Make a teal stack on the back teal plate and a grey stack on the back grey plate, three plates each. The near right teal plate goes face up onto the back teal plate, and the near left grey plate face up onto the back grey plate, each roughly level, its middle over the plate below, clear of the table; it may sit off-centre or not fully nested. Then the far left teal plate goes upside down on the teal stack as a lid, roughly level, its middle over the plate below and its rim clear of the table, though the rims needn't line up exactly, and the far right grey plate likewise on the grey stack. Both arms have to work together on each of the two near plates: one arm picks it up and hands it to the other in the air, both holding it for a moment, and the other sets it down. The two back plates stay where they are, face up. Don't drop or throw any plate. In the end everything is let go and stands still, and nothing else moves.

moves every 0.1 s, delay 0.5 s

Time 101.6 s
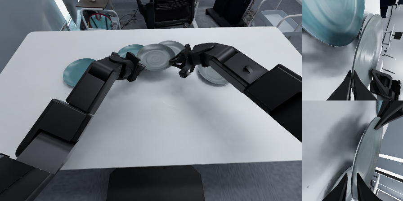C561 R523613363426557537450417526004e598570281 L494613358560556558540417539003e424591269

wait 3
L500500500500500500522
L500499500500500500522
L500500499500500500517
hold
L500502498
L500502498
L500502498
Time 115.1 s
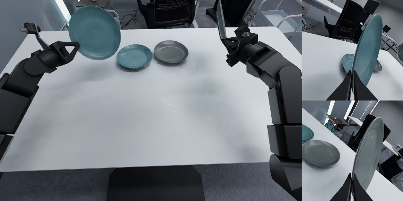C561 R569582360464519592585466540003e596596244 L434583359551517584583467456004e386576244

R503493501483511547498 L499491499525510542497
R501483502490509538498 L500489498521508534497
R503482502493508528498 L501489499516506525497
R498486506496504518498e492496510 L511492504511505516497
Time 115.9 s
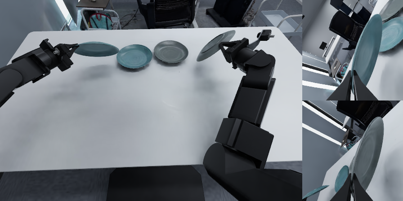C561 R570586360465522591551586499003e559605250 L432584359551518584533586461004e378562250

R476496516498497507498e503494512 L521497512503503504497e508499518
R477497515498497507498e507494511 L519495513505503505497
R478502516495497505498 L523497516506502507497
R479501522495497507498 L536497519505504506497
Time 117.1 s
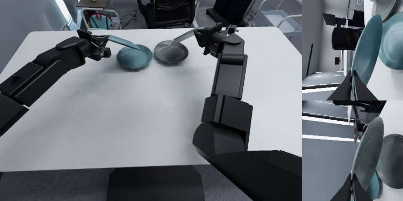C561 R542586379450519584519598489003e553598265 L461586373557518580499598479004e392566270

R497503505499498499498 L509499505502501501497e505496509
R505502506 L508499505501501501497e504495509
R506497507500500501498 L506497506502501501497
R504496507e514495506 L507496506502500501497
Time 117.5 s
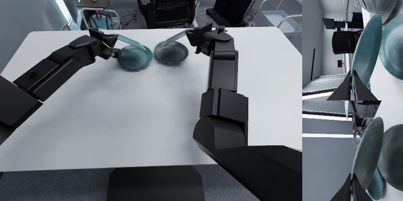C561 R539587384449517584510599486003e554596269 L468587376558518579493598482004e397566275

R504496507500501501498e515495506 L507497505502500501497
R507500504 L506496503
R509498503 L502495503
R509496502 L501494502
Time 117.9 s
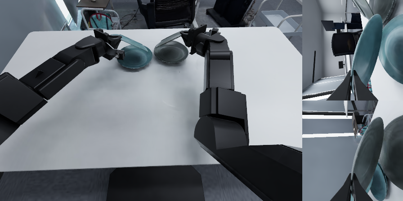C561 R535590385446519582510598484003e555595270 L471588377559518579490598484004e398566277

R510495502 L501493502
R509495502 L502493502
R508495502 L501494502
R504496501 L501495501
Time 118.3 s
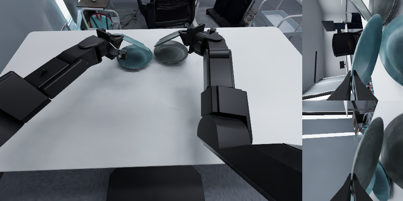C561 R533590386445519582508598483003e557594271 L472589378559519579489598485004e400566278

R501497501 L501497500
R501498500
R501498500
hold
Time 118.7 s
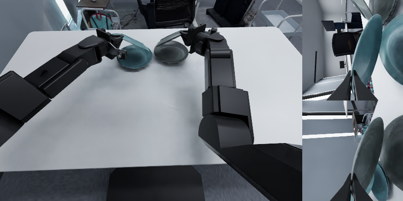C561 R535590386446519582509598483003e558594271 L472588379559518579489598486004e400566278

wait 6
R501503499 L502504499
R503506498 L503509497500501500497
R504511498500501500498 L503516495
R504517497 L501524494
R502519496e509503494 L500524494
R501520496496501500498e511503494 L500522494497500501497
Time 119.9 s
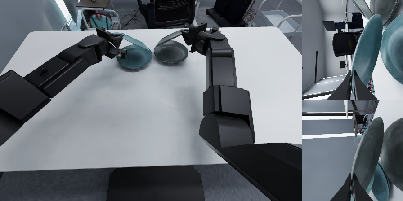C561 R536589387446518582509598484003e559594271 L472588379559517579490598486004e400566279

R501518495496500497514 L499514495497500501514
R499512496497500499507 L498509496497500501506
R499512494493500497516 L497509494493500504514
R501513492489500494510 L495511493490500507509
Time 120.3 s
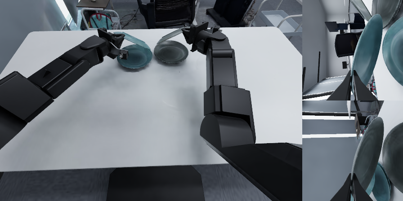C561 R536588387447515583507599487003e560594271 L474590378560516579490599488004e401567279

R503513491487499490521e514496503 L495507492489501509521
R506516491486499489515e517493506 L488507493487500511516
R507516493486499487522 L487513493486499512522
R505518495486500488515 L489517493486499511515
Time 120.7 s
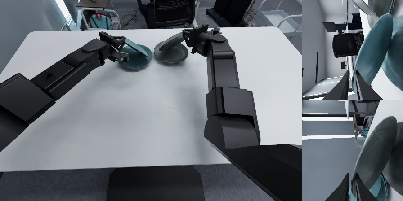C561 R537592386448521583510598481014e563594271 L474594378559522578487598482013e401567279

R501520496486499489522 L492521493485500511522
R501525496484499489515 L493522496485500511516
R503529497483500489520 L493522500486499511521
R503530497484500489513 L498523501486499510514
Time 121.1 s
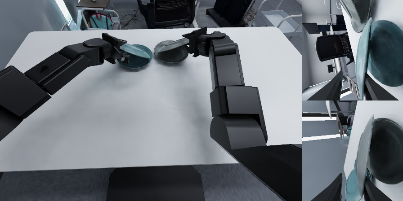C561 R540599382452546575523589460040e567591273 L473599375554544571474590464039e400562282

R502521497490500493507 L500516500491499505507e510490513
R501520498492500495511 L499514502493499505511e510491512
R502522498490500494511 L493517501492499508511
R500521499490500494506 L496515502493499506506
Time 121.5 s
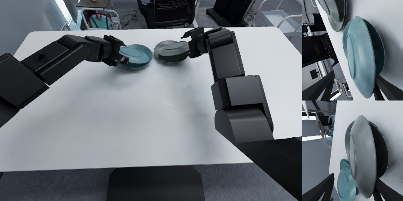C561 R540605381460566563535575444067e569587278 L470607373545566560460575447067e402557287

R499516500493500495507 L498513500494500504507
R498516497494500497507 L496512500495499504507
R497517495494500497500 L495512500496499504500
R497516495494500497500 L496512499496499503500
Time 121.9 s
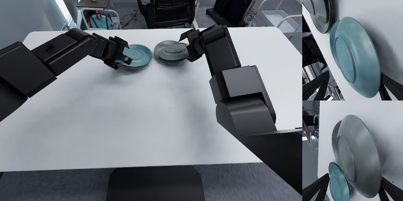C561 R540612381465577554541564435083e570582283 L471613373538577551454564438083e407554292

R495513496495499498500 L495511499496499503500
R494512497496499499500 L496510499
R494512496 L496509499
R493511496 L496508498
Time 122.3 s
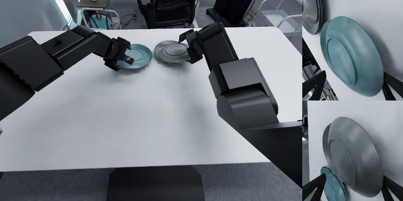C561 R542615381469581549544558431090e570579286 L472616374535581546451558435089e411553295

R492508496 L496507497
R492508496 L496507497
R492507496 L497507497
R492507496 L497507497
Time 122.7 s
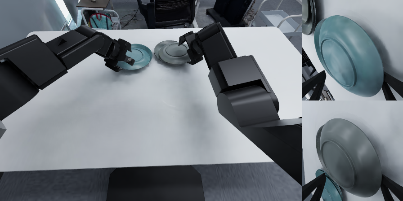C561 R543617381471584546545555429090e570577287 L471618374534583544450555433089e413553296

R492505497 L498506497
R494504497 L498504498
R498503498 L499503498
R501503498 L499503498
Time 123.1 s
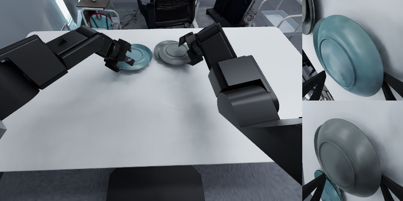C561 R543618381471584546545554429090e569577288 L471618374533583544450555433089e413553296

L500502498
L500502498
L500502498
L500501499
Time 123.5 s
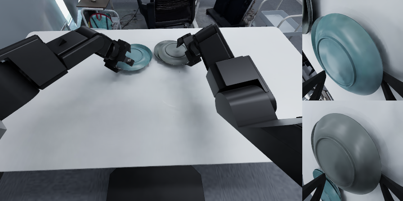C561 R541619381470584545545554429090e568578288 L470619374533584544450555433089e413553296

hold
hold
hold
hold
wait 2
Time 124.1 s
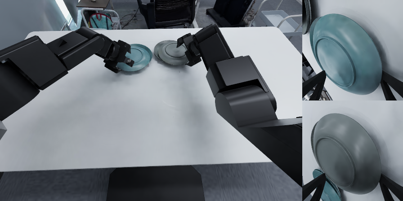C561 R541619381470584545545554429090e568578288 L470620373533584544450554433089e413553296

hold
R500501500 L500501500
R500503501 L501502501
R498504503 L503502504
R496504505 L505502506
R491500509 L507500510
R489494514 L507497512
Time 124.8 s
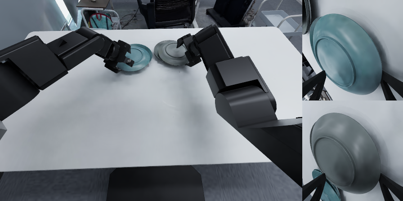C561 R541619380470584545546554429090e568578288 L470620373533584544450554433089e413553296

R490490515 L505493513
R491490512 L503489513
R498492502 L498487506
R502492494 L493487498
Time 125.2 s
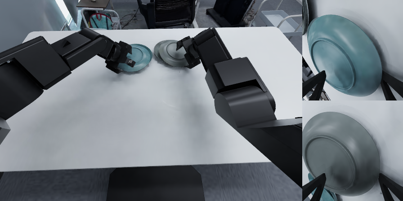C561 R540624381472585544546552428090e567577288 L472622374533584542450554432089e416553297

R510481486504500502500 L487479488504500498500
R519477479505500502500 L479472480505500496500
R529463480510501502500 L475463475507500495500
R530449483513502504500 L480455474509500494500
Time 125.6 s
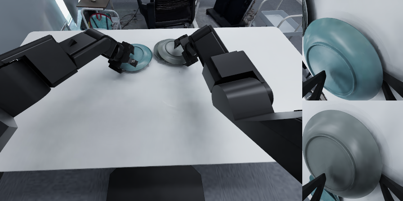C561 R539623384472585544546552428090e566576290 L474623376532585542450553432089e417553298

R520449490513501504500 L491455481509502493500
R514459493510500503500 L493464486507502495500e473487481
R511477497505500502500 L495481492503501497500e485490490
R510490499 L493491497
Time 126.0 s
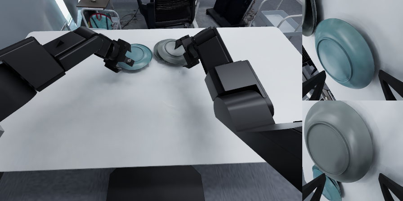C561 R541617375467583546543556430090e570581284 L468615370534581547452558434089e408553293

R509497500 L495494500
R508499500 L495494501
R508498500 L495494501
R508498500 L495494501
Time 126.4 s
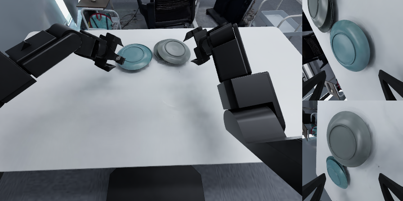C561 R544602371463575555541566438090e575586278 L466603364541575552456567440089e397551286

R507498500 L495495501
R504498500 L497496501
L499496501
L500496501
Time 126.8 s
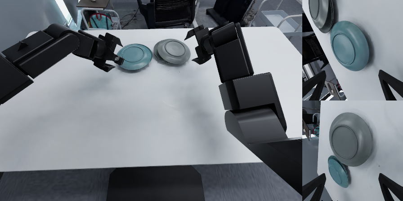C561 R545602371463575555541566438090e576586277 L466603364541575552456567440089e396551285

L499496502
L499497502
L499498501
hold
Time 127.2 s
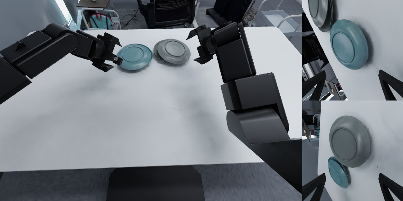C561 R546602371464575556541567438090e577586277 L465603364541575553456567440089e395550285

hold
hold
hold
B505500500
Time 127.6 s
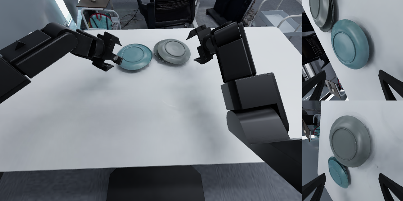C561 R546602371464575556541567437090e577586277 L464602364541574553456567440089e395550285

B510500500
B515500500
B518500500
B520500500
B520500500
B520500500
B520500500
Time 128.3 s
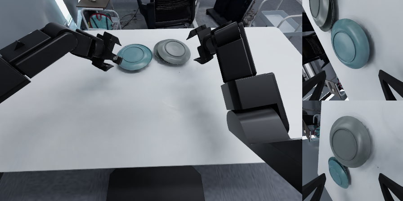C561 R547602372464575556541567437090e577586278 L464602365541574553456567440089e395550286

B521500500
B521500500
B521500500
B516500500
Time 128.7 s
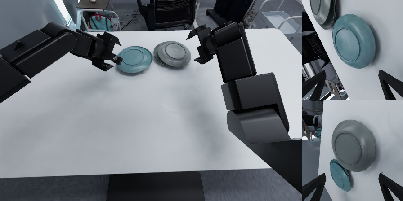C561 R547604373462575555542567439090e580587280 L465604364539574554457567439089e398552283

B510500500
B506501500
hold
hold
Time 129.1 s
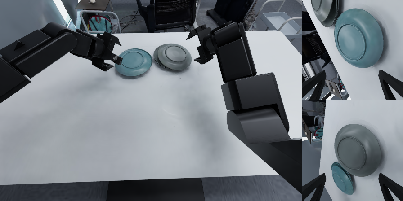C560 R546601378462575555543567439090e580585284 L464602368539574554458567439089e398550286

hold
hold
hold
R501504501499497499500
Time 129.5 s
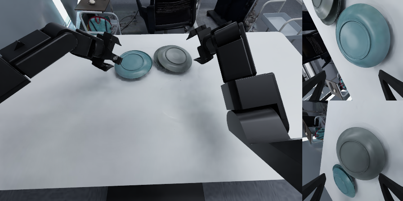C560 R541599378462575555543567439090e575583285 L459600369539574554458567439089e392548287

R502507501498493498500
R507514502497488495500
R508518504496483494500
R510518506496483493500
R511518507496484493500
R509520504495483494500
R510521504494483494500
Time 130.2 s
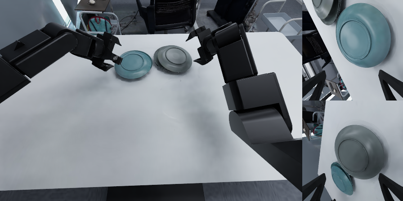C560 R541602377457576549550565443090e578581286 L459600368539574554458567439089e392548287

R508520505495489495500
R505519506497494496500
R497518505498497498500
R491517504
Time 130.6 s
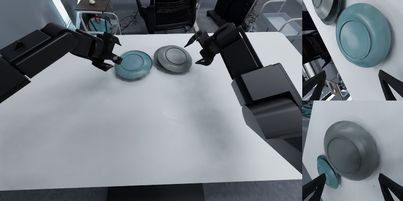C560 R542609378451580533568559457090e584575289 L459600368539574554458567439089e392548287

R482508506
R474500507
R473495509
R476495510
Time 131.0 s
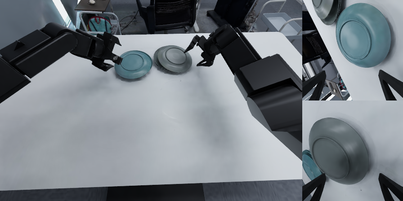C560 R546617380452584524576554463090e584570293 L459600368539574554458567439089e392548287

R477497509
R476497508
R478497506
R480496505
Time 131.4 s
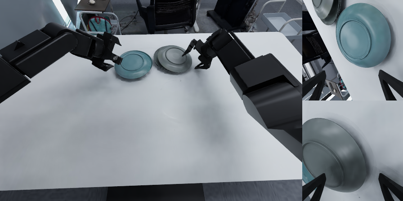C560 R542620381452584523575554462090e581569295 L459600368539574554458567439089e392548287

R484496504
R487496503
R494494500
R500492497
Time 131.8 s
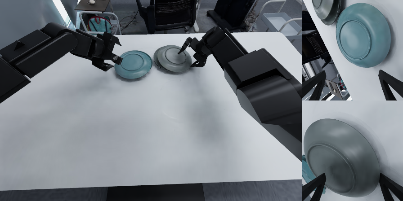C560 R538620384451584523575554461090e577567298 L459600368539574554458567439089e392548287

R512482493
R526476488
R536469487502500498500
R534462487503499498500
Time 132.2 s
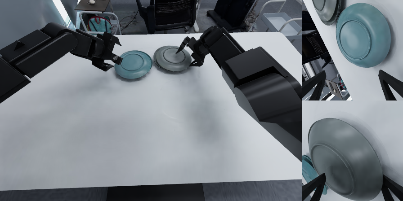C560 R536619384451584523575554462090e577567298 L459600368539574554458567439089e392548287

R522465491503498499500
R515473495503499499500
R506487498
R501495500e507494500
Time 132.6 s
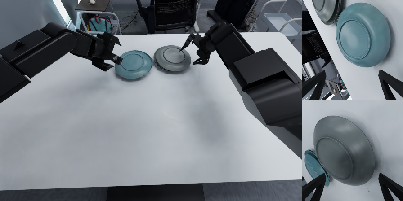C560 R544611380450584521575554461090e584567295 L459600368539574554458567439089e392548287

Re504495501
R503499500
R501497502
R501497502
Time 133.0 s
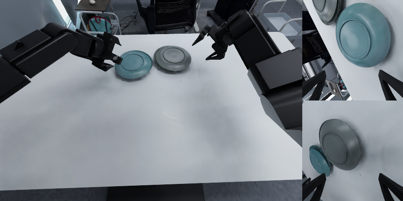C560 R551601377451584523576554463090e592566292 L459600368539574554458567439089e392548287

R499497502
R499497501
R499497501
R500498501
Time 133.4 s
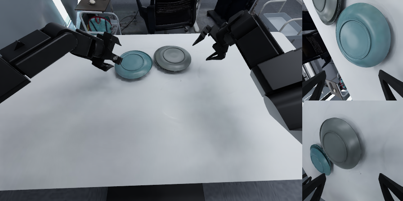C560 R551602376450584522575554463090e593566292 L459600368539574554458567439089e392548287

hold
hold
hold
hold
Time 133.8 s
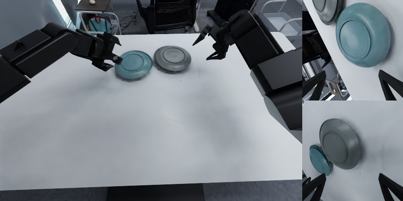C560 R551601376451584522576554463090e593565292 L459600368539574554458567439089e392548287

hold
hold
hold
hold
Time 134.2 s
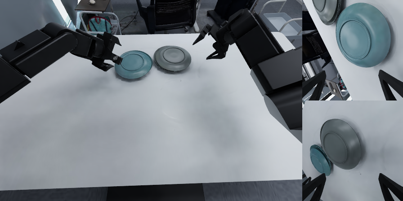C560 R551601376451584523576554463090e593565292 L459600368539574554458567439089e392548287

hold
hold
hold
hold
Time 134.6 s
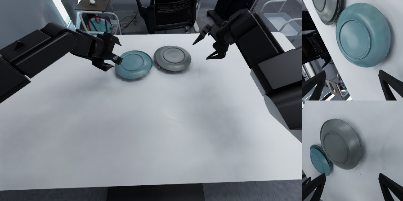C560 R551601376451584523576554463090e593565292 L459600368539574554458567439089e392548287

hold
hold
hold
